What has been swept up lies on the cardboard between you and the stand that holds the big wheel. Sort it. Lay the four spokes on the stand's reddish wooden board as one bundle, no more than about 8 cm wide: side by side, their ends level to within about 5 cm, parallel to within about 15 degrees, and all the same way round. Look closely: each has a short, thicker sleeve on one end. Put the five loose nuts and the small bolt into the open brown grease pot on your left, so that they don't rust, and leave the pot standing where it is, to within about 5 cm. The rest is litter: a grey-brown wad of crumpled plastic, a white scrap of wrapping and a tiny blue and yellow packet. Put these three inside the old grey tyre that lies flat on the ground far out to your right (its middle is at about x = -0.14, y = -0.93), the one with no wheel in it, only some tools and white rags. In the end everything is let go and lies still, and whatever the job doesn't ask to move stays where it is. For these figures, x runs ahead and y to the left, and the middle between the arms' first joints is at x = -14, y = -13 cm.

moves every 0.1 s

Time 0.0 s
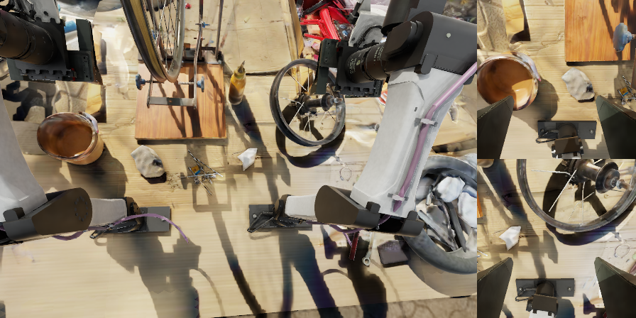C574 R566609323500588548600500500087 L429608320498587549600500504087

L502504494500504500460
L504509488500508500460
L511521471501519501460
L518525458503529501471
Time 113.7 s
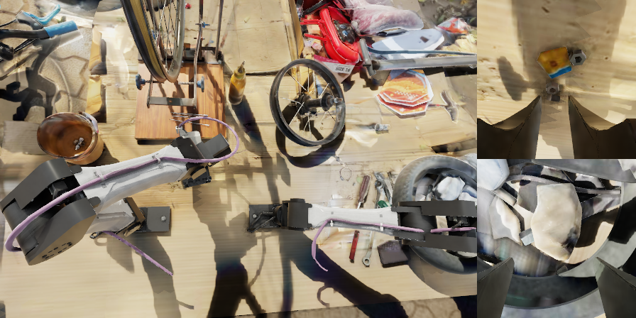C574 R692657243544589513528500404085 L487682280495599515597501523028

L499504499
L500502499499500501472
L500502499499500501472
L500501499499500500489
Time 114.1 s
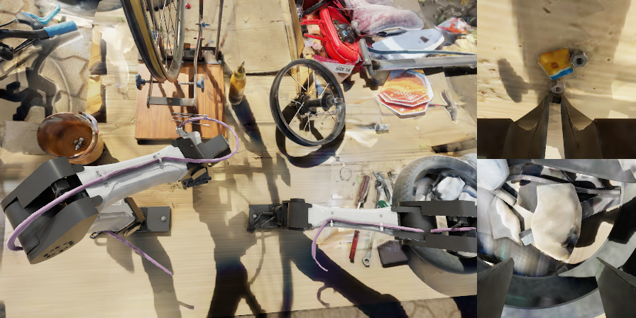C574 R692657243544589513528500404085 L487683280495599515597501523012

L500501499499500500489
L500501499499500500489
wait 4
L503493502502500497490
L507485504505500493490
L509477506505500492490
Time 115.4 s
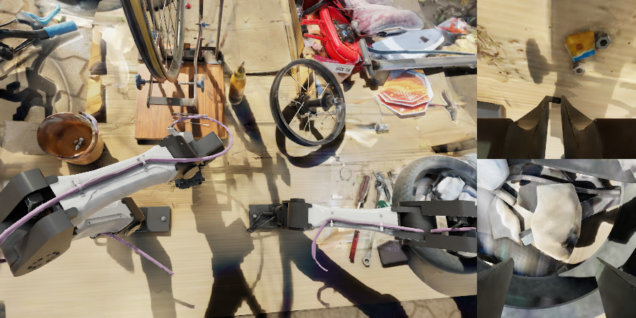C574 R692657243544589513528500404085 L480676277493599510596504527012

L445470508501496494490
L438462512507498492490
L434457512509502495490
L434453514510506498490
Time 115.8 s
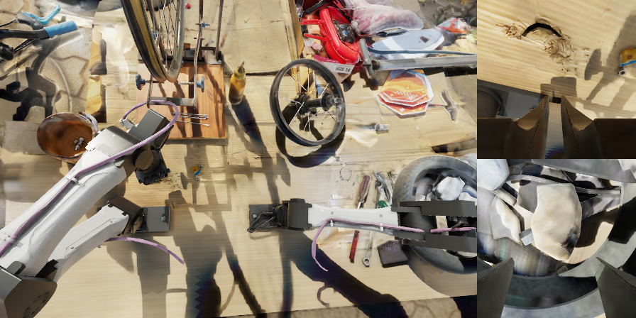C574 R692657243544589513528500404085 L458665279498599511592498540012

L434448516511510501490
L435445523514514504490
L434446527514517506490
L433451531513518508490
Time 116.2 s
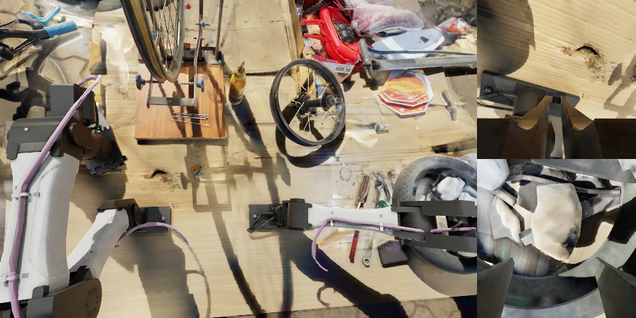C574 R692657243544589513528500404085 L436650285495598520591496541012

L433457535512519509490
L433468539511519508490
L432475545511518508490
L437487543510516507490
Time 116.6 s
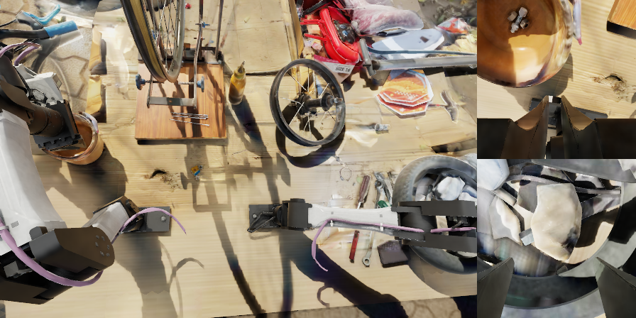C574 R692657243544589513528500404085 L413643298492596528595499531012

L443495541509514507490
L462515525506511504490
L478530513503509502490
L492539501501506501490
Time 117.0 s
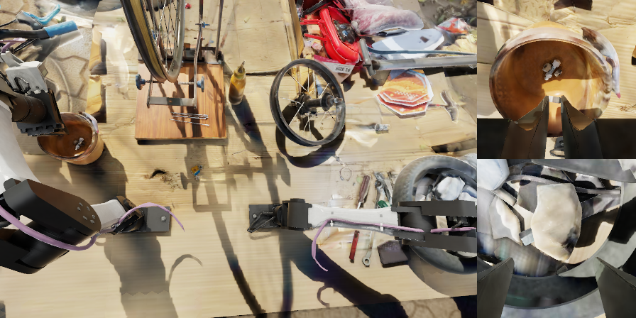C574 R692657243544589513528500404085 L401651307492594534597501522012

L498542496499504500490
L499530495
L498518496
L497506498501500500514
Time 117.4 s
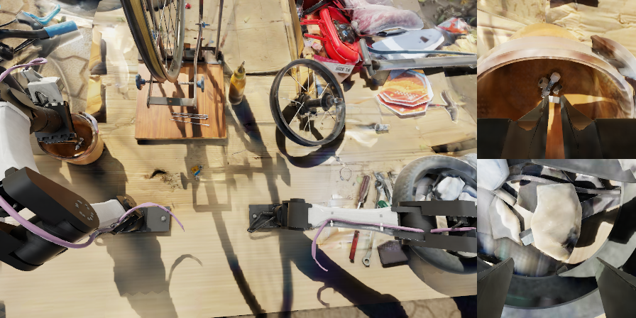C574 R692657243544589513528500404085 L402662306493594532598500520013

L497500499501500501507
L497498499
L497497499
L497497499
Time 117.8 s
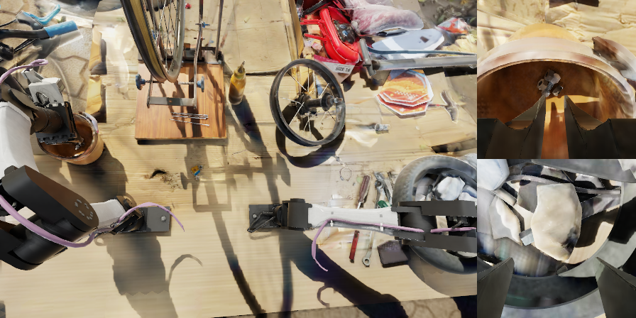C574 R692657243544589513528500404085 L402662306494595532598500520019

L497497499
L497497499
L497497499
L498497499
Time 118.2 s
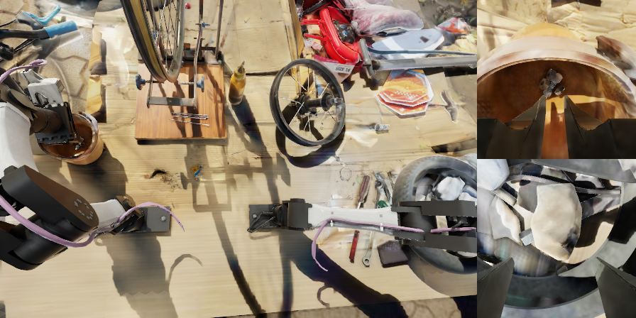C574 R692657243544589513528500404085 L401663306493595532598500520019

L499497500
L500497500
L500497500
L500498500
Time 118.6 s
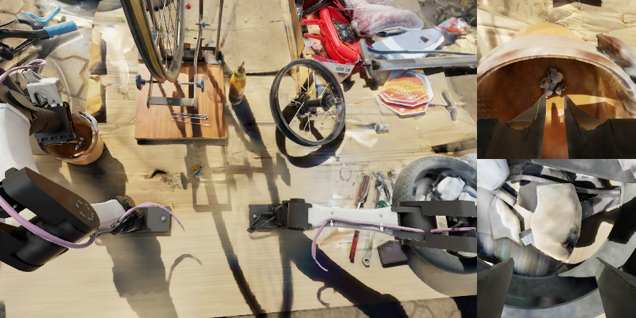C574 R692657243544589513528500404085 L401662306493594533598501520019

hold
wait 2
L497486504502500501500
L494472509504500502500
L494449508504500503500
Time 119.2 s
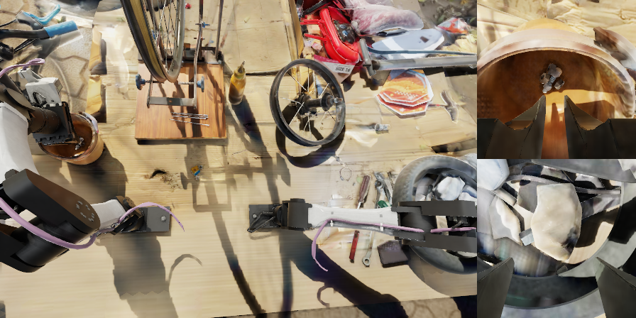C574 R692657243544589513528500404085 L401661305493595532598500520019

L494431508505500504500
L498421499502498507510
L501418491499497510510
L508426479495495515506
